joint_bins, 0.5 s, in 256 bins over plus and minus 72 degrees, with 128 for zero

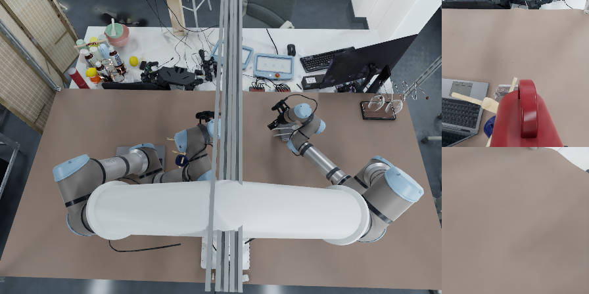R joints 56 -57 70 -41 124 18, 690 -282 118, 27 36 -89, 71 -70 -6, 88. L joints -34 -158 -120 -25 -90 -75, 419 121 425, 30 29 -91, 23 -95 -23, 71. Camera -171 -4 1634, 41 2 -91, 2 -100 -1

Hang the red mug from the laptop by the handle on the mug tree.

128 128 128 128 128 128 255 140 154 127 89 147 110 90
